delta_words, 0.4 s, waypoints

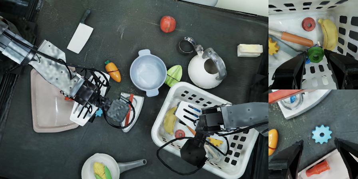R -103 689 67, 13 99 -11, -45 -4 -89, 60. L 174 677 15, -14 99 -4, -89 -11 45, 34. Camera 753, 1 99 16, 100 -1 0

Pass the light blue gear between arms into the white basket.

R left 5 down 5 near 4 tipaway 3 cw 2 tipleft 3 open 1 L right 2 down 11 near 3 tipaway 1 ccw 1 tipright 4 close 3
